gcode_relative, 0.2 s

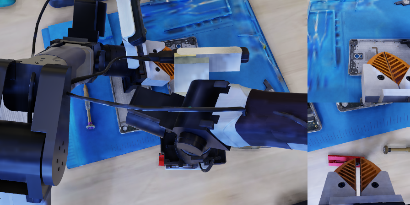R 157 -32 19, -1 0 -100, -24 -97 1, 6. L 348 -63 17, -10 -87 -48, -99 11 -1, 0. Camera 28 71 771, 32 -9 -94, -27 -96 0

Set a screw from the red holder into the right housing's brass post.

T1 G91 G1 X2.2 Y-0.4 Z12.7 A0.1 B0.0 C0.1 S3.2
T2 G91 G1 X0.0 Y0.2 Z0.4
